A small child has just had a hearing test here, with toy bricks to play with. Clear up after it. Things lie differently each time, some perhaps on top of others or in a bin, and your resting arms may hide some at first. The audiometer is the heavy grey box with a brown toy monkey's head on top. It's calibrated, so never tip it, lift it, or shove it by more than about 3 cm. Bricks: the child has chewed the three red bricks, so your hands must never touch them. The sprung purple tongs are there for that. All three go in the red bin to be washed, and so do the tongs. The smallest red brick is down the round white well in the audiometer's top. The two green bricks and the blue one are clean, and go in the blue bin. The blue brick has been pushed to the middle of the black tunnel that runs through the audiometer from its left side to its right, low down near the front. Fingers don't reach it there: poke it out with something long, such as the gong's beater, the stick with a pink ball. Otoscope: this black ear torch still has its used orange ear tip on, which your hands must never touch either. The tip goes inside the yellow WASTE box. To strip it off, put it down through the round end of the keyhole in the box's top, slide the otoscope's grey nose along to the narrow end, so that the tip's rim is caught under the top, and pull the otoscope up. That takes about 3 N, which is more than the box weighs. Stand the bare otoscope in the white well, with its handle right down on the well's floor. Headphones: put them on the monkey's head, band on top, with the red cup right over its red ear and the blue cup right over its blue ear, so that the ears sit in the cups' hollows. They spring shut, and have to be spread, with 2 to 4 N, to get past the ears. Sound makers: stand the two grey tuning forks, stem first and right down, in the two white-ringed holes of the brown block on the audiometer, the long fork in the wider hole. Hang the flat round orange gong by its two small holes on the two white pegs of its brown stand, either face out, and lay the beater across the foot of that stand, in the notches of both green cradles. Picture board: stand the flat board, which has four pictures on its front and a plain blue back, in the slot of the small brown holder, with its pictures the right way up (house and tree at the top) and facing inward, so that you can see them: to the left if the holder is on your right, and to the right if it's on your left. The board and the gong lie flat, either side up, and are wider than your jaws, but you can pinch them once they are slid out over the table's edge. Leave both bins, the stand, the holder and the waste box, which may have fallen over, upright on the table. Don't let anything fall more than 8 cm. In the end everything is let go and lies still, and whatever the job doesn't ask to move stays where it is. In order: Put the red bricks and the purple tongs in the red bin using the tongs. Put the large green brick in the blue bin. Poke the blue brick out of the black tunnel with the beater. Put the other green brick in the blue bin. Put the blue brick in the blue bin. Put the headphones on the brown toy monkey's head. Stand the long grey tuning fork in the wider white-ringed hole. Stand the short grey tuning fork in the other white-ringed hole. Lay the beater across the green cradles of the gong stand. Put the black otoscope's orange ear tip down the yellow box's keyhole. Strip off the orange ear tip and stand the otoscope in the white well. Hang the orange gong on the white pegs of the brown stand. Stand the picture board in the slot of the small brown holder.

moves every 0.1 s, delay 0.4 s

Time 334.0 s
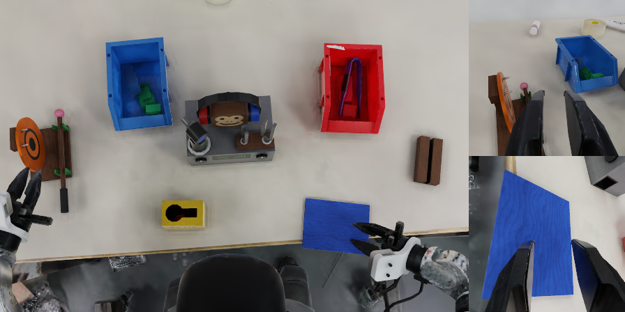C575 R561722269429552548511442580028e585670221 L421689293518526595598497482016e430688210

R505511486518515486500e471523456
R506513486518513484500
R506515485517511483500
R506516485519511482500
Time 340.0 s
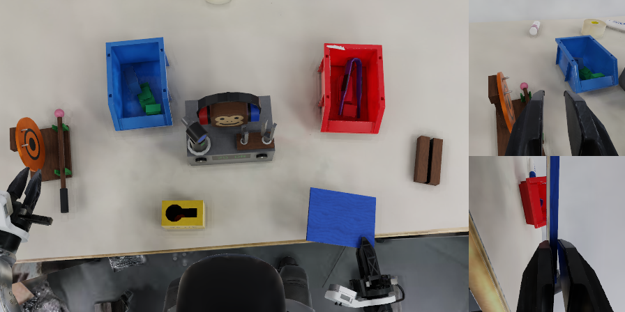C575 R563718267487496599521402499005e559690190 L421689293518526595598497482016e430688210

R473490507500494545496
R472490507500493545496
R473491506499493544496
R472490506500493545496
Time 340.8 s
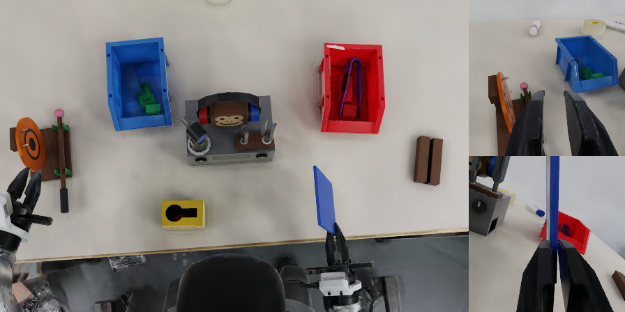C575 R548711273489481598594467504005e560695194 L421689293518526595598497482016e430688210

R486496499500496515496
R490498498500497505496
R491497498501497502496
R491497498501497502496
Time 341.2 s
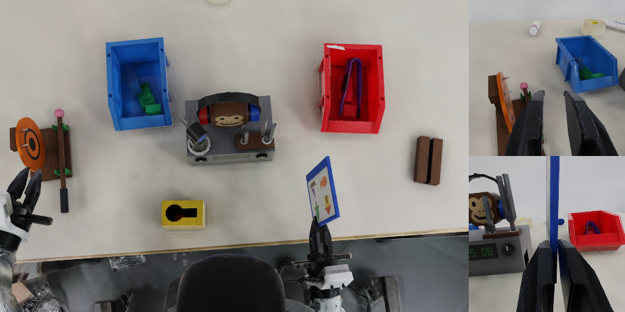C575 R541708276493475597598516511005e560698198 L421689293518526595598497482016e430688210

R491497498501497502496
R493498499501497501496
R496498499
R498499500
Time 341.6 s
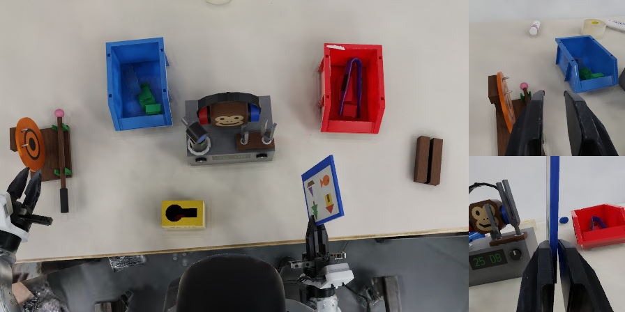C575 R540707276495476597597523511005e560699199 L421689293518526595598497482016e430688210

hold
hold
hold
hold
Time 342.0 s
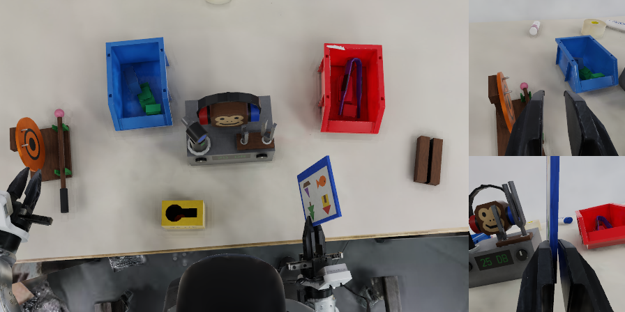C575 R539707276493475597596525513005e560699199 L421689293518526595598497482016e430688210

R515504513495502491507
R531507526490504482500
R542507534487504480490
R544505534487503483496
R543504531487500487496
R543503530488498489496
R542501527489495493496
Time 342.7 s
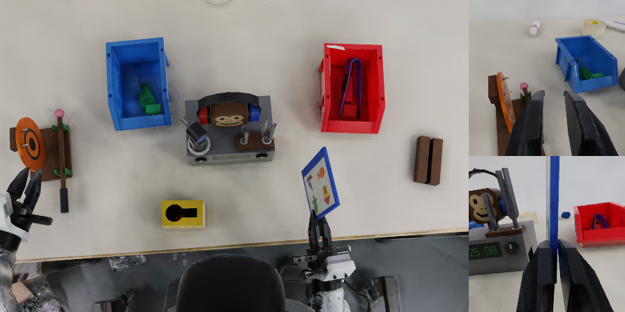C575 R543708280489483598598513514005e565697201 L421689293518526595598497482016e430688210

R542501525490494497496
R540499522491494499496
R537497521492495499496
R534495518493495501496
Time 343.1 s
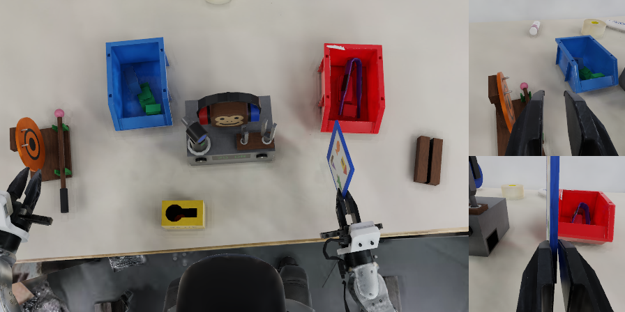C575 R555711290482502598598498518005e576689208 L421689293518526595598497482016e430688210

R532493515493494503496
R532491514493494504496
R532490515493494504496
R533490515493495504496
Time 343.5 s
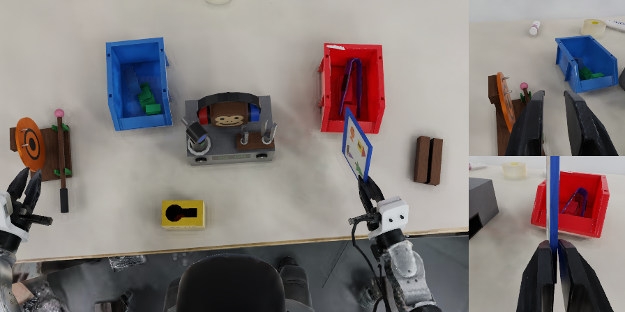C575 R565713296471515594596499530005e582682215 L421689293518526595598497482016e430688210

R534490514492495504496
R531490511491497504496
R527491507490500504496
R524492504489501505496
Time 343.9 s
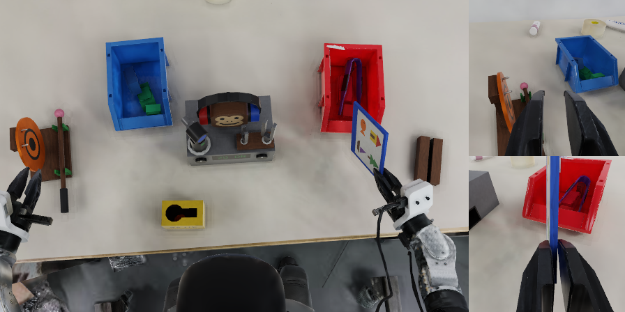C575 R573713300459524588591508540005e584679221 L421689293518526595598497482016e430688210

R523489506490501505496
R524488507490501505496
R525489505489501505496
R524491502487503503496
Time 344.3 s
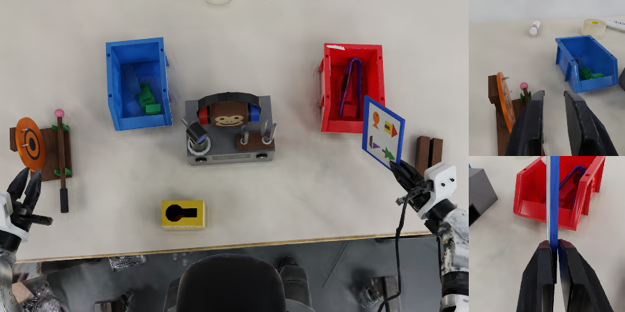C575 R580712302451533581587517545005e584677228 L421689293518526595598497482016e430688210

R524492499485506501496
R522492498483508500496
R521490499483509500496
R520491498483510499496
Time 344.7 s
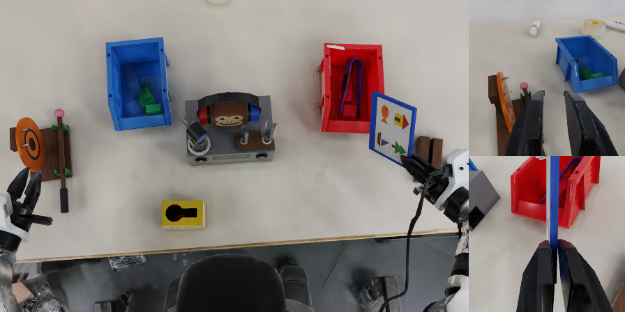C575 R585710304447540575584529545005e584676235 L421689293518526595598497482016e430688210

R519492496483510498496
R518493495484511496496
R517493495485511495496
R516493494484512494496
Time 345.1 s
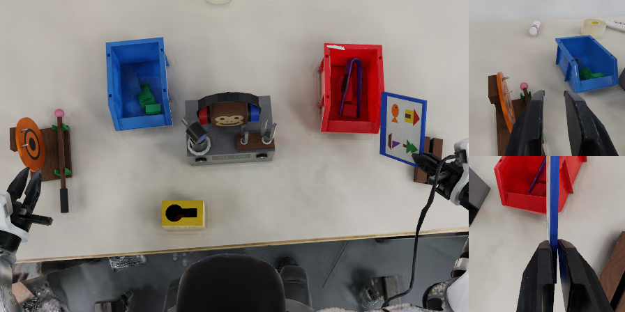C575 R590709304450555567586537534005e583672240 L421689293518526595598497482016e430688210

R516492494484513493496
R517493491483514490496
R518494489482515488496
R517494488482515486496
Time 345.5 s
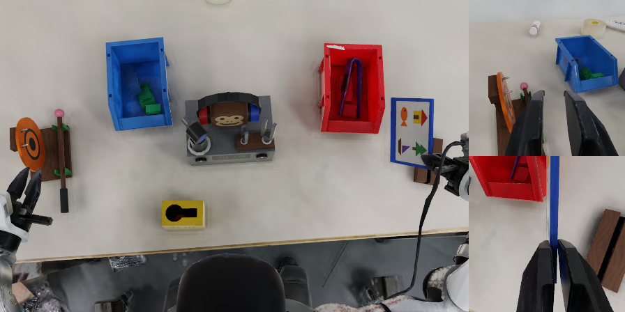C575 R593708303459570558591537520005e582668245 L421689293518526595598497482016e430688210

R516495488482514485496
R514498487482514483496
R515497488482514482496
R510497491489510488496
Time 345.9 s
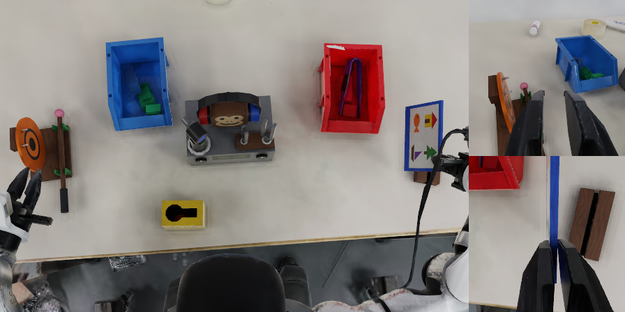C575 R598706301476585546596527500005e580664249 L421689293518526595598497482016e430688210

R507496495495506495496
R505496497500504499496
R503494501502503500496
R501495502502502500496
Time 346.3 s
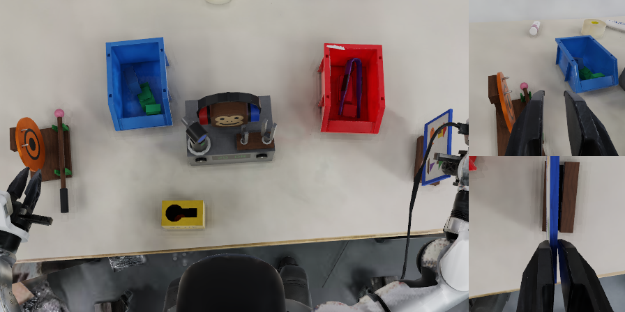C575 R601706297499596528599505484005e578661253 L421689293518526595598497482016e430688210

R501494502503502501496
R500495503503502501496
R500496503
R500498502
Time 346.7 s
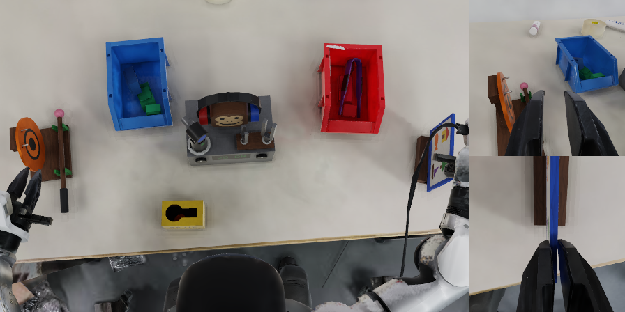C575 R603707296503597523598501482005e577661254 L421689293518526595598497482016e430688210

R499499501
hold
hold
hold
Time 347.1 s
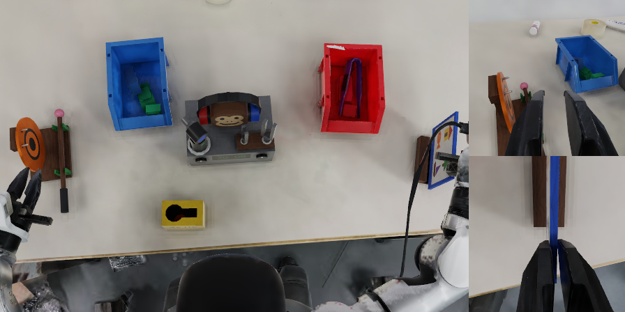C575 R603705296504597525598502480005e577661254 L421689293518526595598497482016e430688210

hold
R500502498501500499496
R500504497502500498496
R498504498503499498496
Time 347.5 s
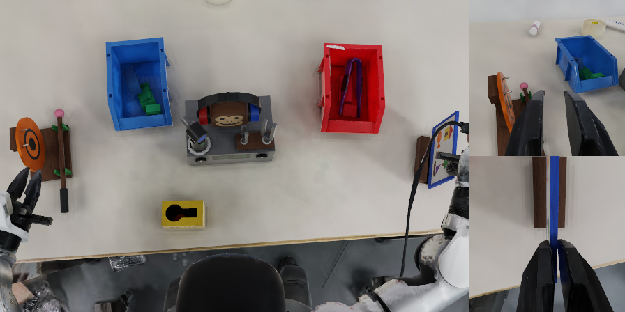C575 R603705296503597526598502480005e578661253 L421689293518526595598497482016e430688210

R495503502505498499496
R496500502504498499496
R496498503503499500496
R497497504
R500498501
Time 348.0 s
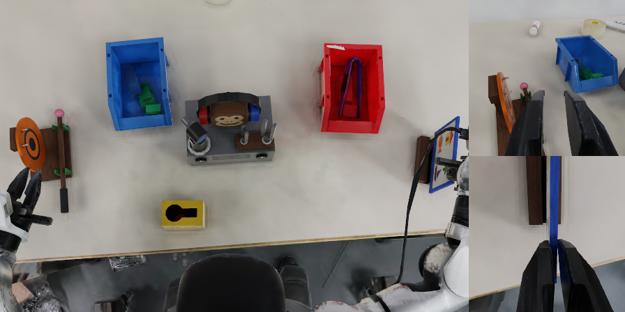C575 R604708294506596526598500479005e579662251 L421689293518526595598497482016e430688210

hold
hold
hold
hold
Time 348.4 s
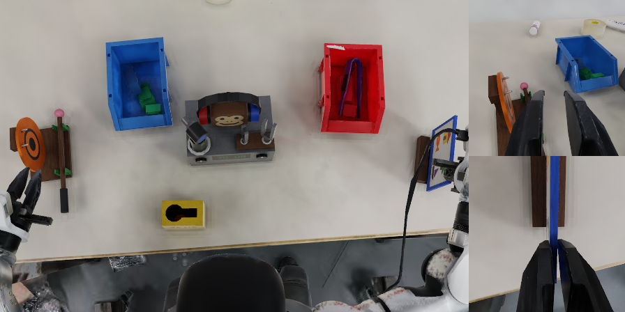C575 R602707295506595529598500480005e580663249 L421689293518526595598497482016e430688210

R501500500
R502500501501499499496
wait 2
R499499502
hold
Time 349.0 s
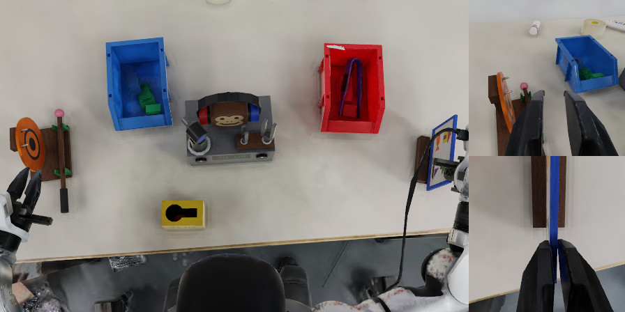C575 R603707295506595529598500480005e580663249 L421689293518526595598497482016e430688210

hold
hold
hold
hold
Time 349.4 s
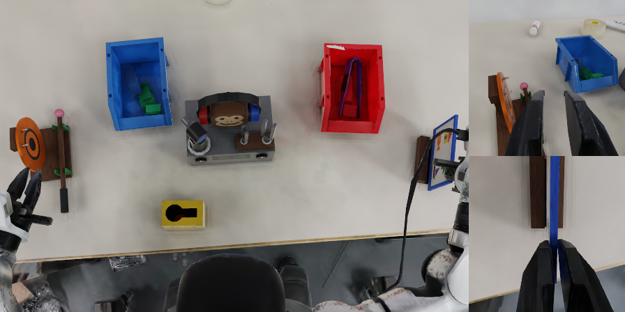C575 R603707295506595530598500480005e580663249 L421689293518526595598497482016e430688210

hold
R500501499
R500502499
R499502500
R499502501500500501496
R499503501
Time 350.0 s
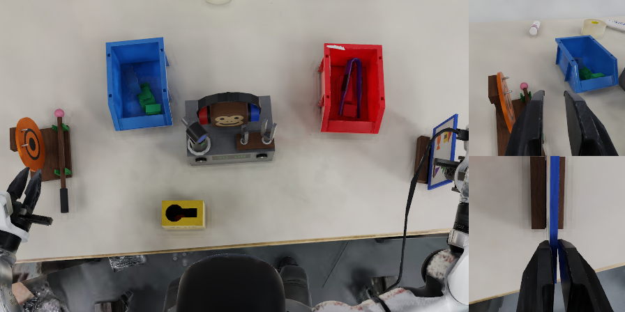C575 R603707295506595530598500481005e580663248 L421689293518526595598497482016e430688210

R499504500
R500507500498500501496
R499507501497500501496
R501508501496500501496
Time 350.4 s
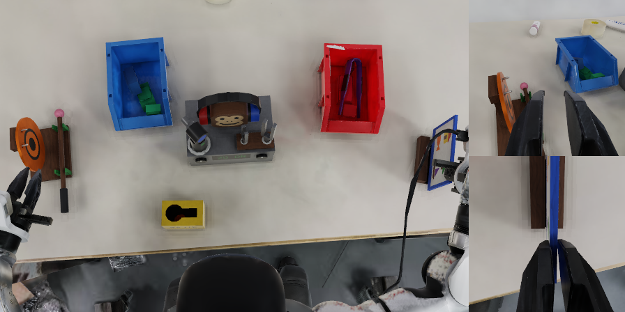C575 R603708295506595531598500481005e581663248 L421689293518526595598497482016e430688210

R501511499496500501496
R500500500500500500496
R500500500500500500496
hold
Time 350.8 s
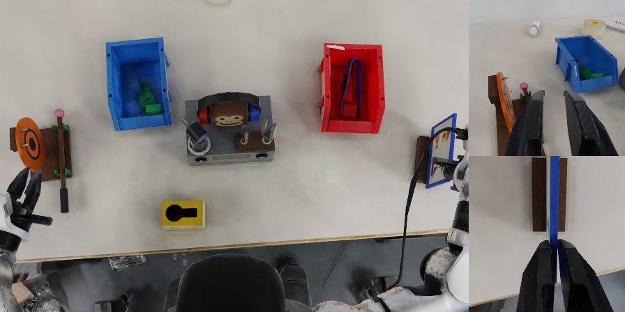C575 R603708296505595530598501481005e580664249 L421689293518526595598497482016e430688210

hold
R500502499
R500502499
R500502499
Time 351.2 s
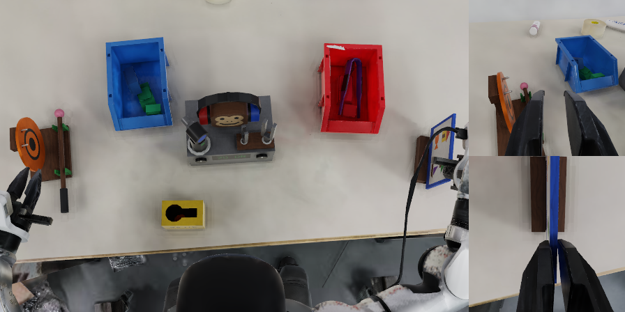C575 R603709296505595530598501481005e580664250 L421689293518526595598497482016e430688210

hold
hold
hold
hold
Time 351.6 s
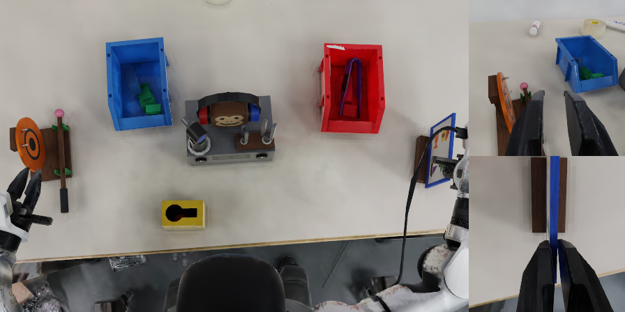C575 R603709296504595530598502481005e580664250 L421689293518526595598497482016e430688210

R500502500
R500504500498500500496
R499506500
R500506499497500500496
R500507498
R500507498497500500496
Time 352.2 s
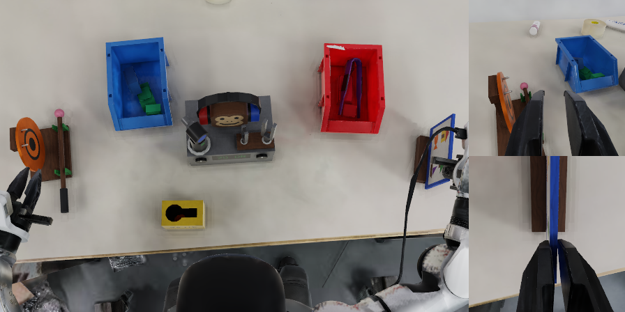C575 R603710296504596529598501481005e579664251 L421689293518526595598497482016e430688210

R500505499
R500503499
R500503499
R500503499
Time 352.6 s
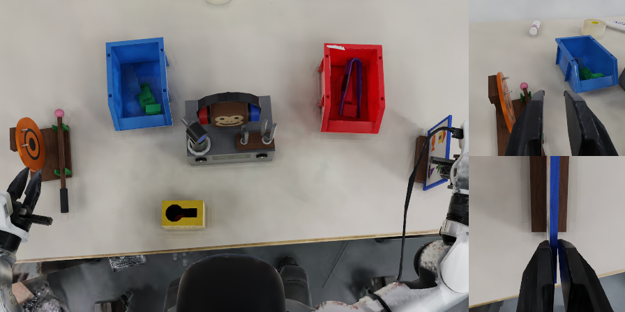C575 R603712296504596527598501481005e579665252 L421689293518526595598497482016e430688210

R500503499
R499503499
R499503499
R499503499
